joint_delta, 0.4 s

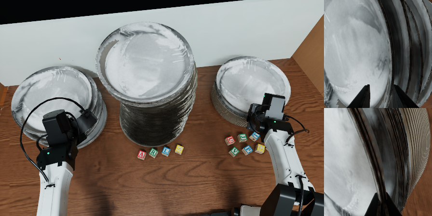R joints -19 87 61 -27 -2 91, 379 -379 157, 58 -20 -79, -74 27 -61, 4. L joints 7 78 64 -30 -7 67, 384 328 228, 69 24 -68, -53 -47 -71, 23. Camera 54 11 912, 46 -3 -89, -10 -99 -2

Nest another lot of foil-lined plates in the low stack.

R497488503487495494515 L505559498542508504499
